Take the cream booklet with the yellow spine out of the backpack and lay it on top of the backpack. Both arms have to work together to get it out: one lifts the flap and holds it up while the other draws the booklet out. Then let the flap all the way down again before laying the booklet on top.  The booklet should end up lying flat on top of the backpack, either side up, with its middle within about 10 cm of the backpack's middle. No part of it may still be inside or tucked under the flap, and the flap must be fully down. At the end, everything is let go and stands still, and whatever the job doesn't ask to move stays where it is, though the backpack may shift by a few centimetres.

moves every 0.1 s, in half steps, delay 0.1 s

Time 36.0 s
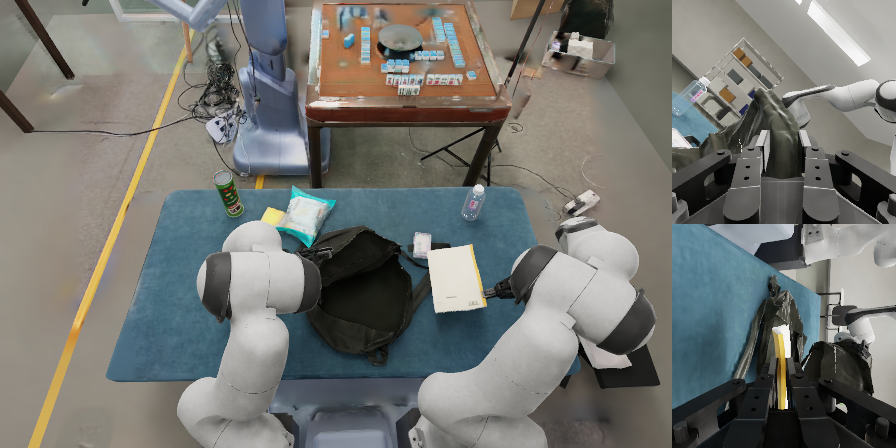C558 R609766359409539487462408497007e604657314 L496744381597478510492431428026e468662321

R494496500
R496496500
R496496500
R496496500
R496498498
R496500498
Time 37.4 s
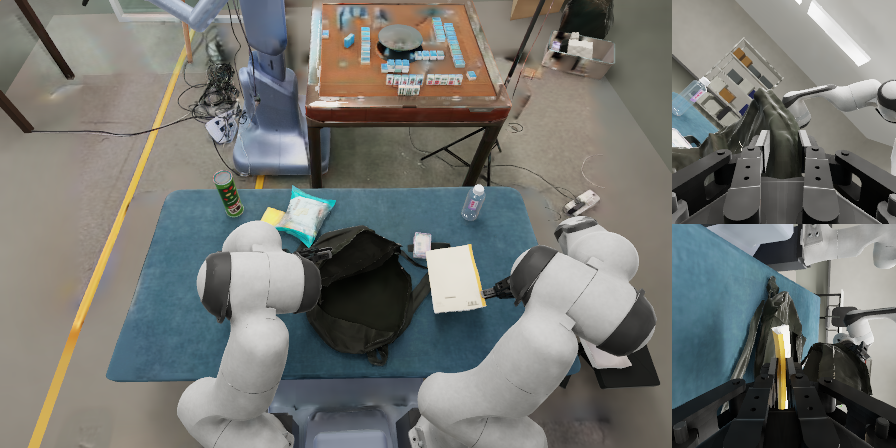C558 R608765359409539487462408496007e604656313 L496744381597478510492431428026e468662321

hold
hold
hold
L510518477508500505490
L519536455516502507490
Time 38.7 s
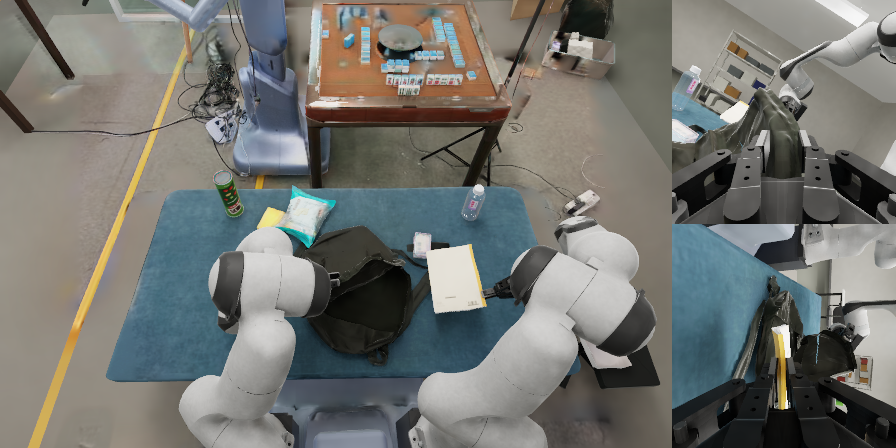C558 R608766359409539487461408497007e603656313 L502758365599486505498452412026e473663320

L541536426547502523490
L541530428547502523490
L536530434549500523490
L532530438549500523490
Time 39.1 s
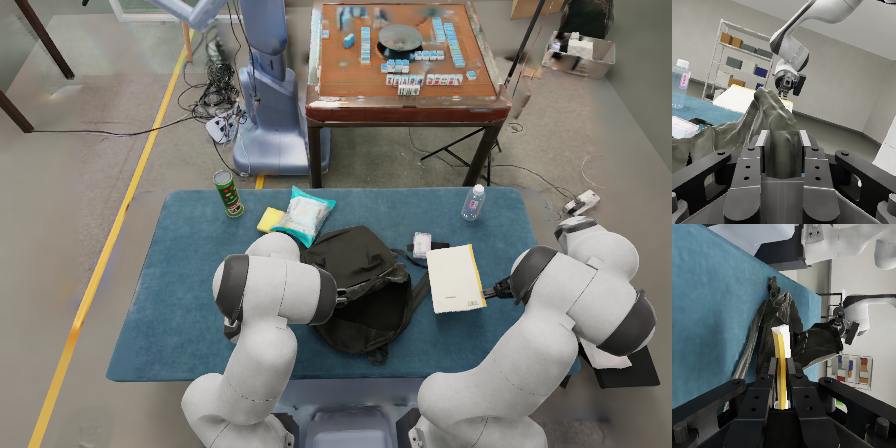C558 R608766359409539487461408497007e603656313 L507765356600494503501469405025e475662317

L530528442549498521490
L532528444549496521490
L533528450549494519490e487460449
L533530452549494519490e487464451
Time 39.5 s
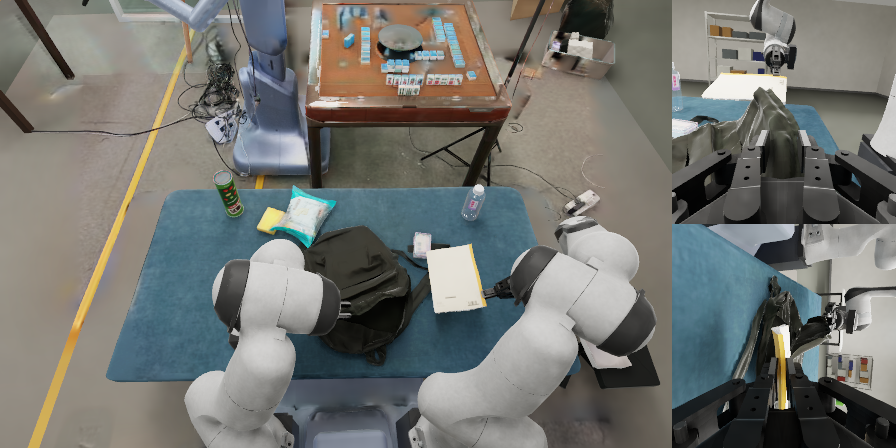C558 R608766359409539487461408497007e603656313 L510772348600508502503496400025e477658312

L531532456547494519490
L531534458547494519490
L531538460547496517490
L529540462547496517490
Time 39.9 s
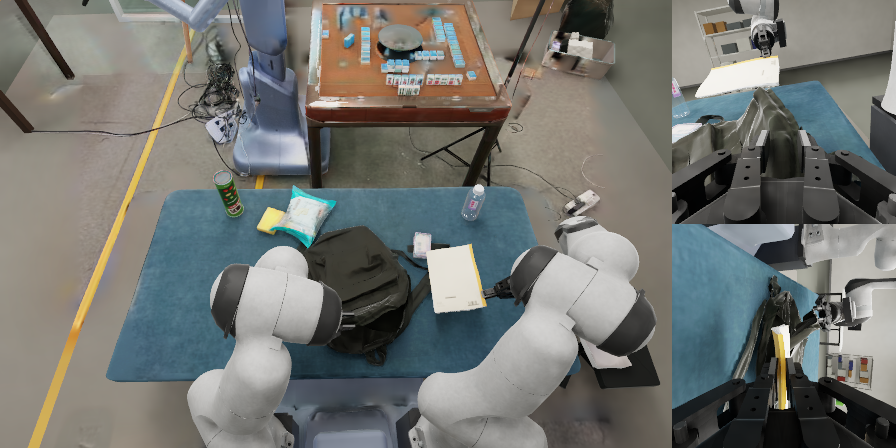C558 R608766359409539487461408497007e603656313 L513779343598517507504520402025e477656308

L524526469533498512490
L522526471533498512490
L520526475533498512490
L519524477531498512490
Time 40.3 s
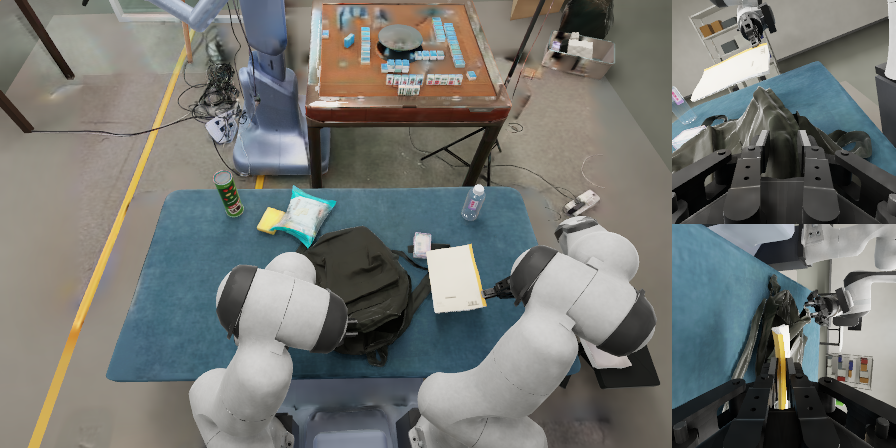C558 R608766359409539487461408497007e603656313 L515784340597522512503538407025e480656306

L517522479531498512490
L515522479529500512490
L515522481529500512490e593530456
L513518483521500509490
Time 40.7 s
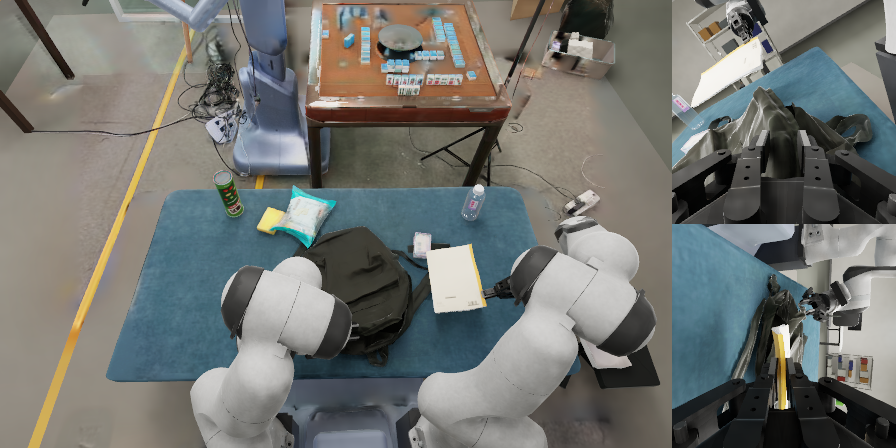C558 R608766359409539487461408497007e603656313 L516786338595525517502551414025e483656305

L509522485516502507524
L505528486510504505524e594552478
L501528490508504503524e585556487
L498524494506502502516
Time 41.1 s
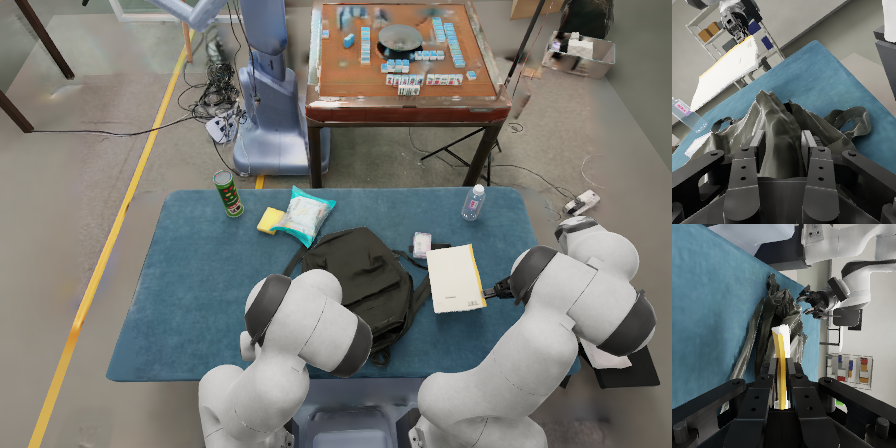C558 R608766359409539487461408497007e603656313 L518788337595526519502556417039e491659300

L498520494504502504500
L500514498
L502506500
L504502502
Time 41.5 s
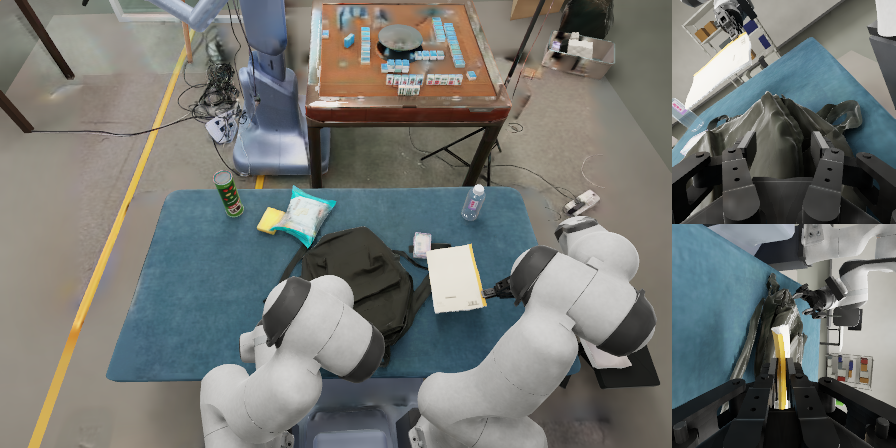C558 R608766359409539487461408497007e603656313 L517790336595527518500556417049e497663300

L506502502
L504504500
L502506498
L500506498
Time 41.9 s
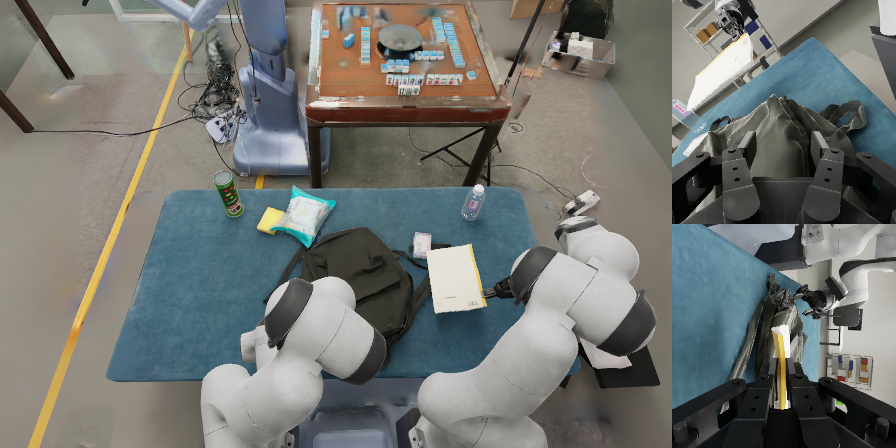C558 R608766359409539487461408497007e603656313 L518790336595526519500558418049e498663299

L498506500
hold
hold
hold
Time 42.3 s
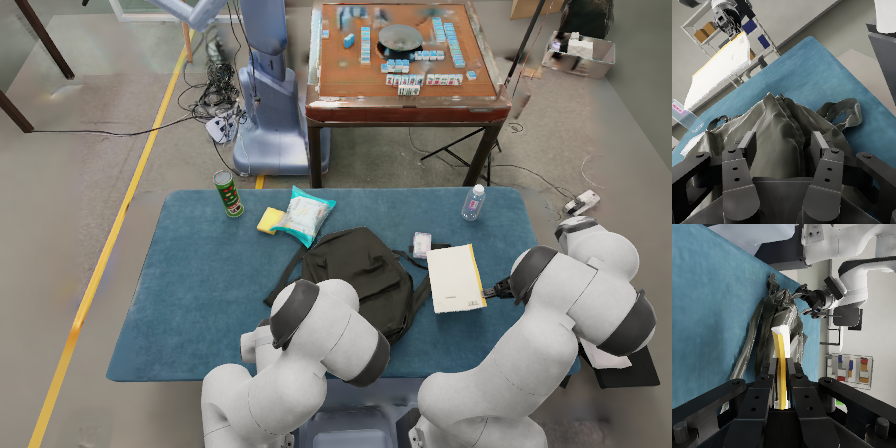C558 R608766359409539487461408497007e603656313 L517791336594527519500558418049e499664299

L502498502
L502498502
R474504504 L480494497490508497500
R449508509500500502493 L460490493480518497500
R421512513500502504493 L442480496472524496500
R399516518500504504493 L429474508470524498500e503528540
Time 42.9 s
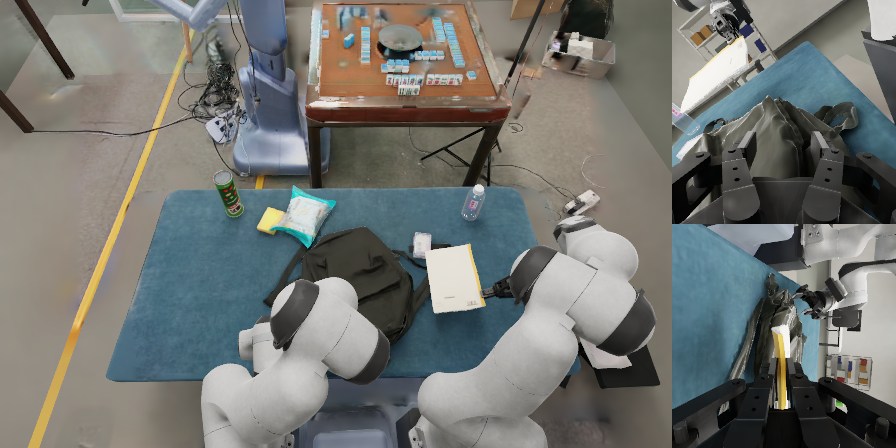C558 R606766359409538486462408496007e603656313 L515789335596526513497555416049e499665300

R393516517500506504493 L431472512472520498500e502528538
R391512515500508502493 L435462518474518500500
R391508515502508502493 L438454522474516500500
R391504513502510500493 L438444528474514502500
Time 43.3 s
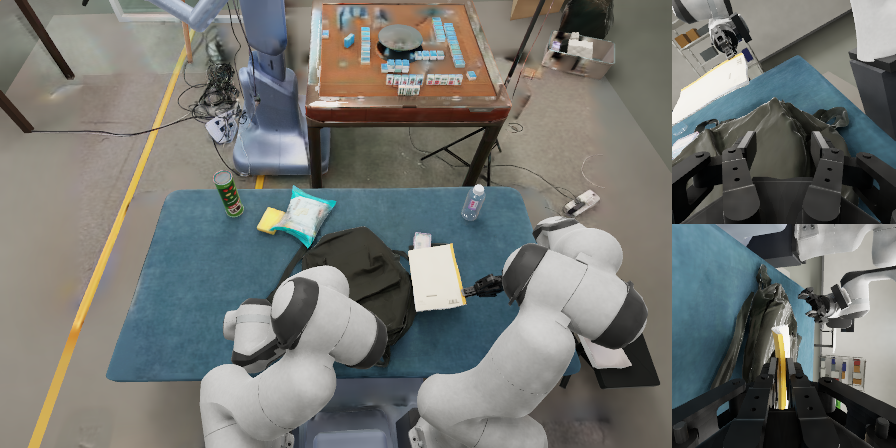C558 R593769362407535486465406497007e600656315 L506784338596526502490544411049e499667304

R391500513502510500493 L440436536476512500500
R395498511502510500493 L441434538478510501500
R403496508502510500493 L448438535480508501500
R420496505502508498493 L456450525484508501500e455472509
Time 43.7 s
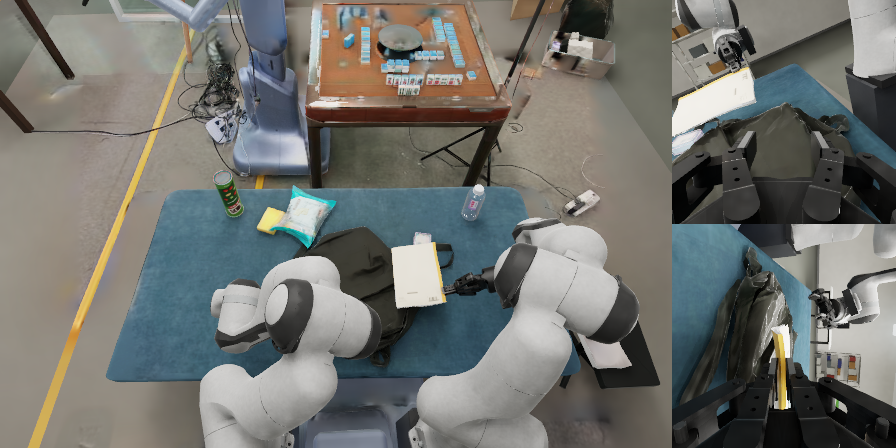C558 R580772365406532487468405498007e597655316 L498775344596527495486535407049e497666305

R436494502500508498493 L463458518486506501500e457472507
R448492503500508496493 L469462512488506499500
R456492503500508496493 L473462508488504497500
R462492502502508496493 L476462506490504495500
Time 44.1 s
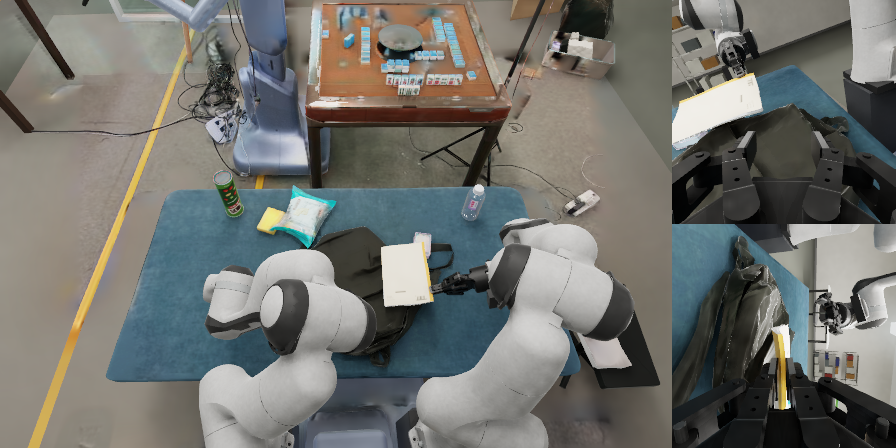C558 R572773365406531488469405498007e595655316 L494770349595529492483530406049e495665306

R464490500502508496493 L478466505492502495500
R466490500502508496493 L480468503492502495500
R468490500502508496493 L480468503492502495500
R468492500502506496493 L480468501492502495500
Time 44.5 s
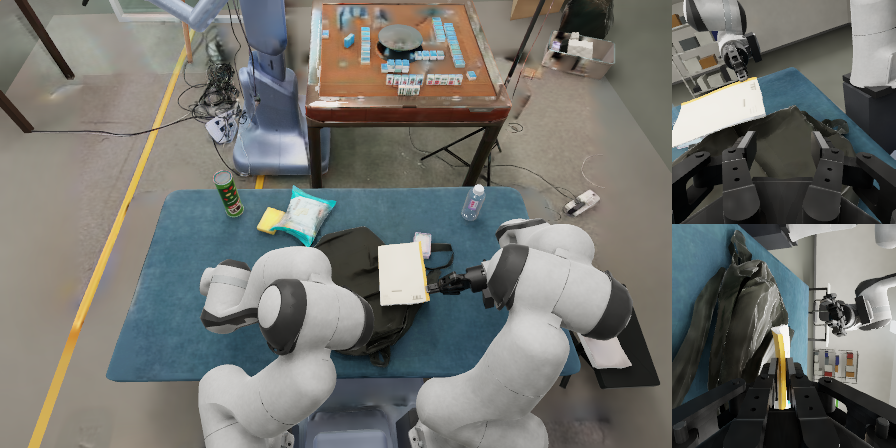C558 R570773366406531489469405499007e594655316 L492768351595529490482527405049e494665307

R468492500502506496493 L480468503494502496500
R470492500502506496493 L482472499494502496500
R474490498502506496493 L484478497496502496500
R478490499502506496493 L486480493496502496500
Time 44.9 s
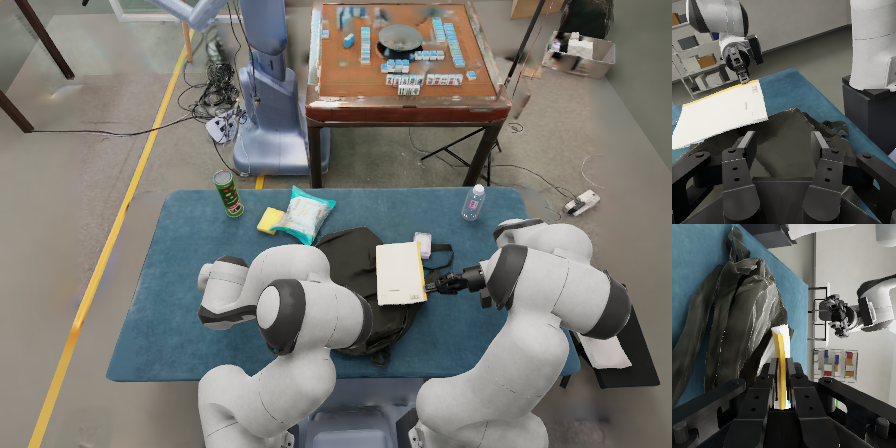C558 R568773366406531489469405499007e593654316 L491766352595529489482526405049e493664307

R480490497502506496493 L489482491496500496500
R480490499502506496493 L489482491496500496500
R480490497502506496493 L489482491496500496500
R482490497 L490482493496500494500
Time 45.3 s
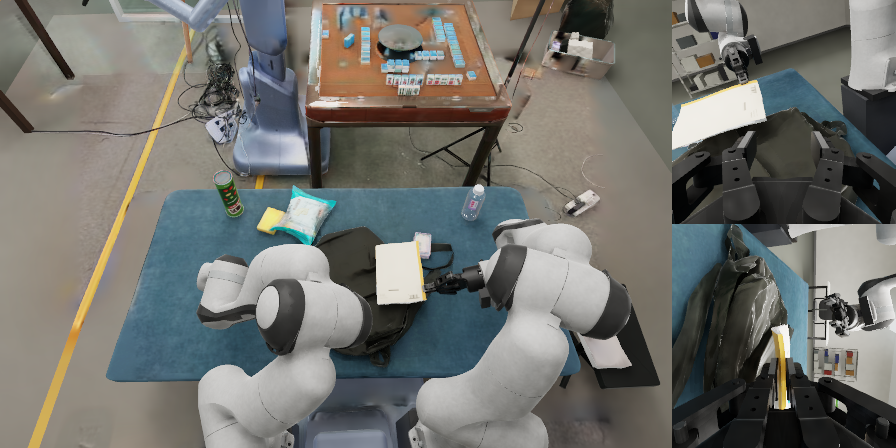C558 R567773366406531490469405499007e593654315 L490766352595529488481525405049e493664307

R488490495 L496484498
R494494498 L500488502
L504496502
R504502502 L506504500
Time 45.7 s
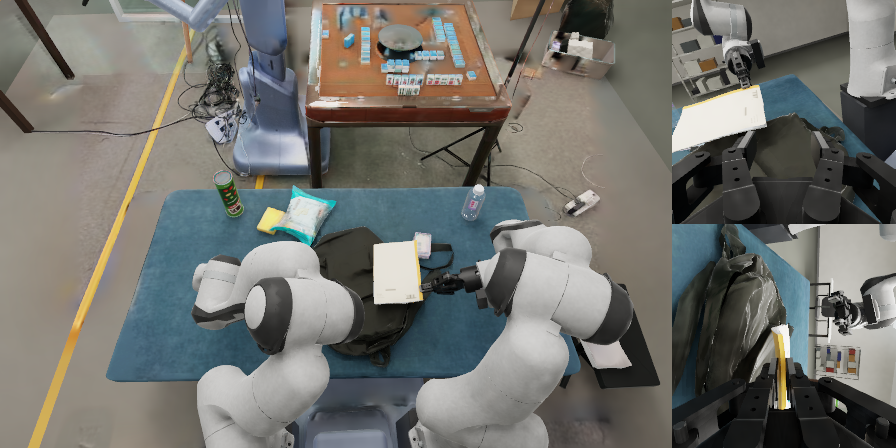C558 R565771366406533492467406498007e591652313 L488763351596526489482524405049e489662307

R504504502 L506508498
R504504502 L504510498
R504504502 L500508498
R504504502 L498506500
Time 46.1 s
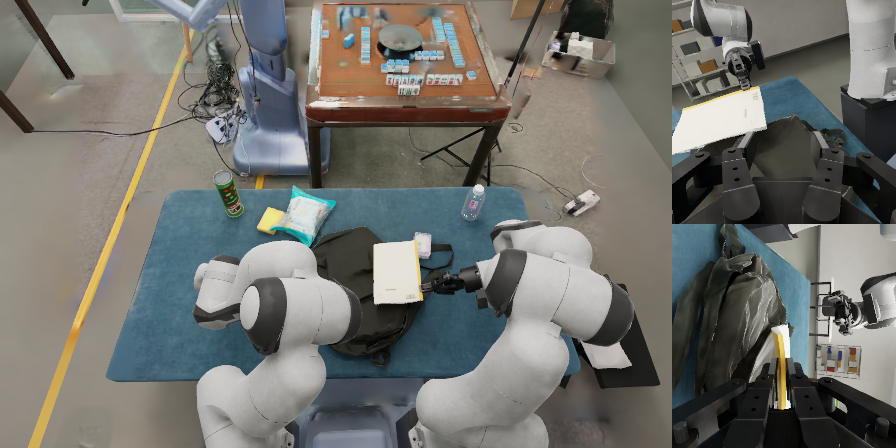C558 R565771366406533492467406498007e591651312 L489763351596525488482524405049e488660307

R504504502 L498504502
R504504502 L498504502
R502504502 L498504502
R502504502 L498504502
R502504502 L498504502
R502504502 L498504500
R502504502 L498504500
R502502502 L498504500
L498504500
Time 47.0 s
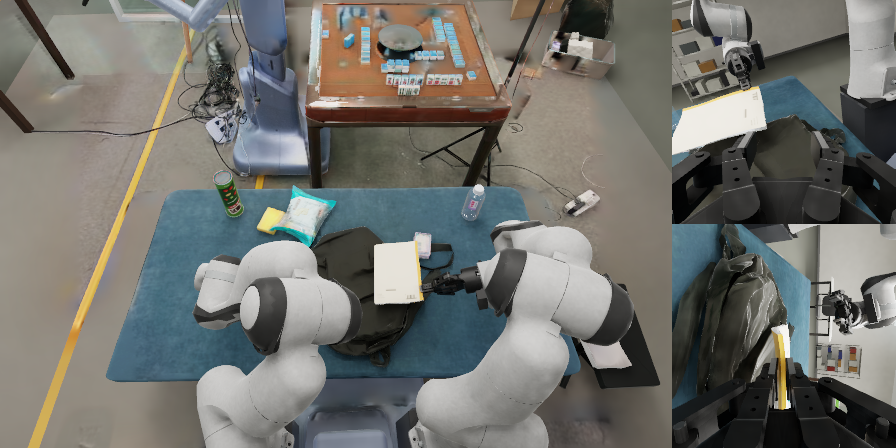C558 R565772365406533492467406499007e591652312 L489763351596526488482524405049e488661307

L498504500
L498504500
hold
hold
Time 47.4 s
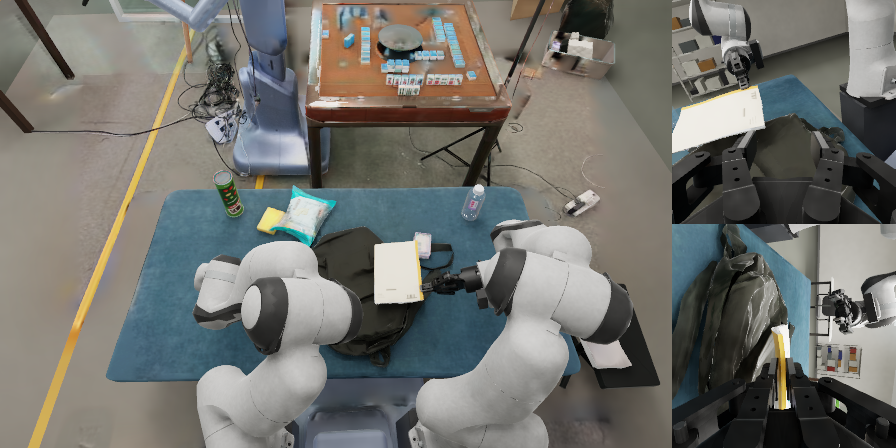C558 R566772366406533492467406499007e591652313 L489764351596526488482524405049e488661307

hold
L502496502
L502496502
R474506502498500500493 L502496502
R446514505 L502496500
R419522509496502498493
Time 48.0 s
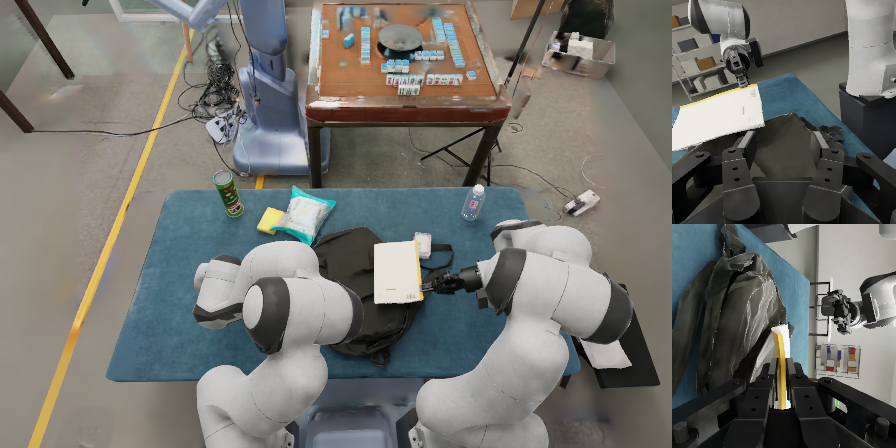C558 R565772366406532492468405499007e591652313 L489764351596527488481524405049e488661307

R399530506494502496493
R400532502494502494493
R402534500495502492493
R412532498495504490493
